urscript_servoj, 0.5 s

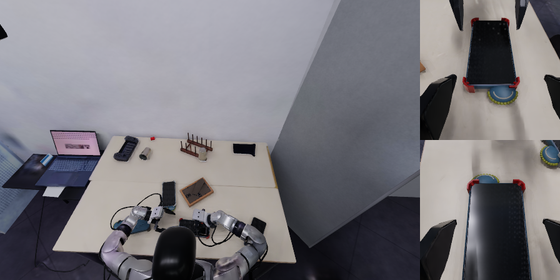R joints -56 -54 58 -14 47 27 33, 252 -11 68, 7 77 -64, 100 -9 -1, 82. L joints -47 64 -56 22 -50 -18 -74, 256 102 82, -11 -90 -43, -99 12 1, 82. Camera -101 -68 1036, 70 -3 -71, -2 -100 2
servoj([-0.9704, -0.9460, 1.0202, -0.2493, 0.8128, 0.4708, 0.5730]) # right
rq_move(3) # right
servoj([-0.8282, 1.1231, -0.9743, 0.3830, -0.8670, -0.3068, -1.2944]) # left
rq_move(2) # left

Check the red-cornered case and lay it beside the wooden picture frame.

servoj([-0.8983, -0.8981, 1.0382, -0.1923, 0.7611, 0.3833, 0.5473]) # right
rq_move(0) # right
rq_move(0) # left
